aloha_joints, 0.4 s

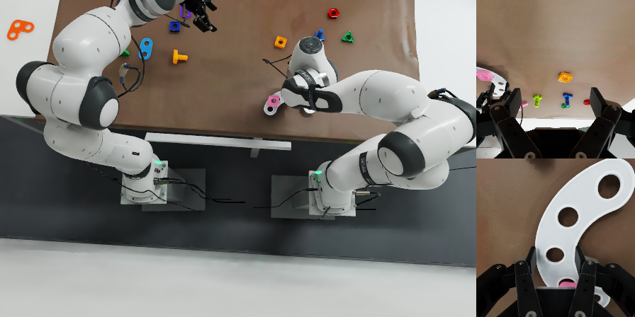R joints 34 -16 -2 -158 2 141 118, 312 -198 26, -2 0 -100, -100 -7 2, 52. L joints -11 -5 -13 -123 -40 126 -93, 505 110 210, 4 -55 -83, 100 7 0, 84. Camera -204 -13 1178, 20 1 -98, 6 -100 0
[-0.198, -0.084, -0.222, -2.140, -0.698, 2.195, -1.629, 0.96, 0.591, -0.284, -0.027, -2.763, 0.035, 2.461, 2.060, 0.60]

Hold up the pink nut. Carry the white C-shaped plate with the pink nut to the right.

[-0.198, -0.084, -0.222, -2.140, -0.698, 2.195, -1.629, 0.96, 0.592, -0.279, -0.015, -2.804, 0.029, 2.526, 2.081, 0.14]
